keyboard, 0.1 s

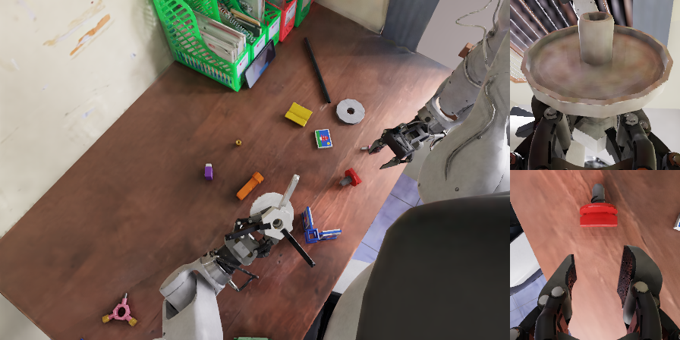R 325 826 349, -61 71 -35, -49 0 87, 42. L 41 715 168, 76 -22 61, -65 -36 67, 28. Camera 903, 0 93 36, 100 0 0

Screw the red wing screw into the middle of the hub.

R> a3 f3 s1 z30 L> x28
